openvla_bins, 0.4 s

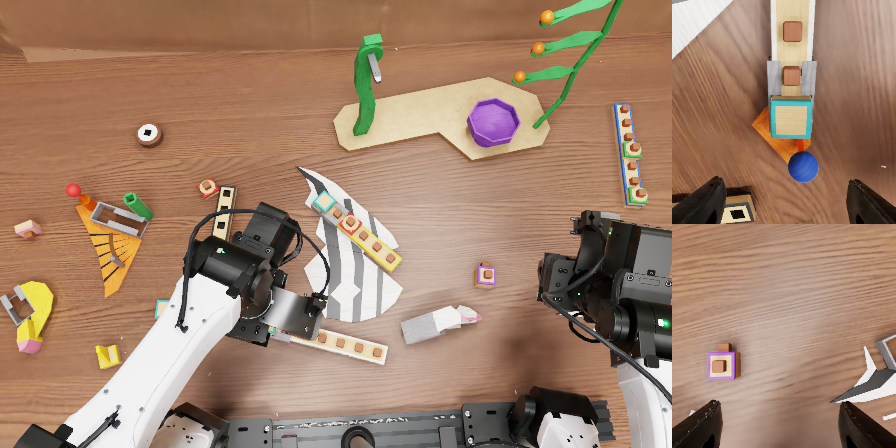R 333 68 733, 6 -16 99, 99 12 -5, 57. L -115 135 769, -1 35 94, -25 91 -34, 60. Camera 888, 0 -34 -94

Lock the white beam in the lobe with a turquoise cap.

128 128 128 128 128 128 155 127 136 143 126 128 128 164
